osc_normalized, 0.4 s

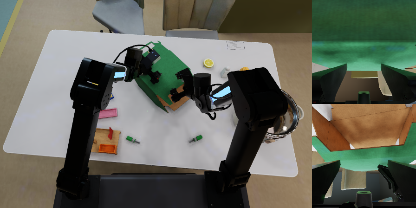R 417 -136 148, 67 32 -67, -43 90 1, 83. L 521 -22 136, 44 -60 -67, 81 59 -1, 70. Camera -3 -4 912, 40 -2 -92, -4 -100 0

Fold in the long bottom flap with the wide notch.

[0.028, 0.022, -0.119, 0.000, 0.000, 0.000, -1.00, 0.000, 0.000, 0.000, 0.000, 0.000, 0.000, -0.67]
